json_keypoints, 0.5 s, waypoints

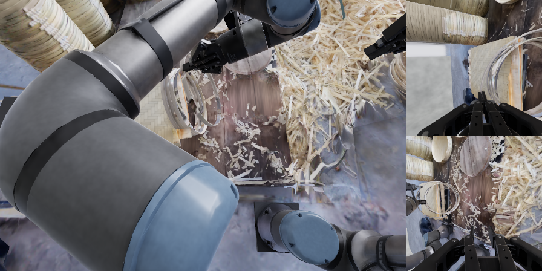R 462 -429 418, -8 60 -80, 10 -79 -60, 31. L 432 69 387, -10 89 -45, 4 -45 -89, 4. Camera 68 6 821, 34 3 -94, 3 -100 -2
{"right": {"points": [471.2, -500.3, 513.5, 459.3, -408.2, 433.2, 464.4, -449.0, 402.2]}, "left": {"points": [443.5, -37.0, 441.7, 432.2, 64.0, 376.7, 431.3, 74.7, 398.0]}}

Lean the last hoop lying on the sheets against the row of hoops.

{"right": {"points": [471.1, -500.3, 513.4, 459.3, -408.1, 433.1, 464.5, -449.1, 402.0]}, "left": {"points": [440.2, -44.9, 363.0, 430.2, 65.0, 314.8, 429.6, 71.4, 333.7]}}
